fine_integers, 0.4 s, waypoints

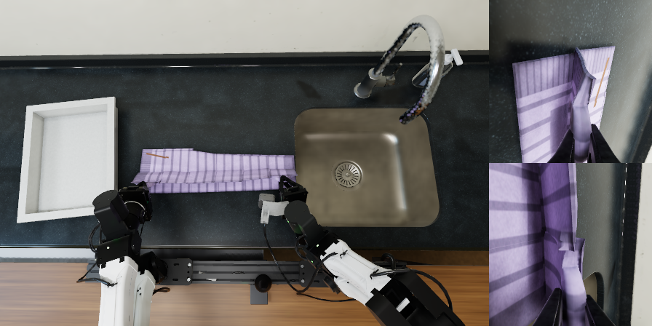R 253 -109 66, 82 26 -52, 53 2 85, 11. L 233 293 74, 72 3 -69, 69 1 72, 11. Camera 93 -20 915, 24 3 -97, 1 -100 -3
25320,-10910,6586,15281,17978,11274,1149,23257,29259,7414,17321,17796,7703,1140

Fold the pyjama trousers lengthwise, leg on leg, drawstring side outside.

24735,-11577,5880,15501,17917,11110,0,23219,28836,7114,17340,17353,7619,0
